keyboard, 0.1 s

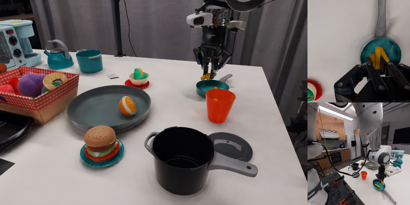R 190 276 670, 0 100 1, 71 0 -70, 24. Camera 339, -1 50 87, 100 2 0

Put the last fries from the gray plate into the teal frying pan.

> a1 f7 w1 x24
